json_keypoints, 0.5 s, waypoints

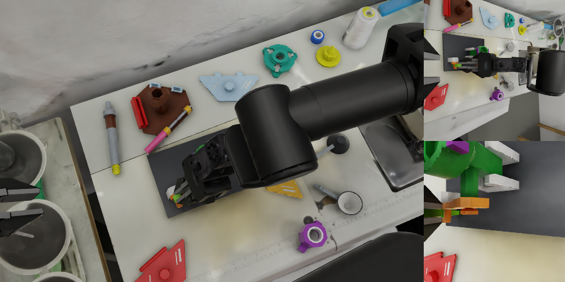R 315 35 68, 4 48 -88, -100 3 -2, 10. L 318 223 334, -6 -71 -70, -100 8 0, 21. Camera 148 47 799, 32 -14 -94, -39 -92 0
{"right": {"points": [310.5, -23.4, 173.4, 330.0, 34.0, 68.7, 299.8, 35.0, 68.0]}, "left": {"points": [325.1, 307.7, 418.8, 297.3, 224.4, 334.5, 337.9, 220.9, 334.4]}}

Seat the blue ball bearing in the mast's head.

{"right": {"points": [296.0, -40.9, 216.9, 328.4, 9.3, 110.6, 285.1, 13.4, 108.2]}, "left": {"points": [325.2, 307.6, 418.9, 296.9, 224.3, 334.6, 338.4, 220.8, 334.5]}}
